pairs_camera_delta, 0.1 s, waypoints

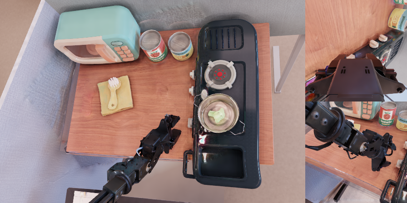R 56 63 701, 49 -44 75, -10 -89 -45, 33. Camera 741, -28 -27 -92

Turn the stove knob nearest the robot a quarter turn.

position x=-8 y=-9 z=-17 rotation rx=+2.1 ry=+0.5 rz=-1.8 grip=-1
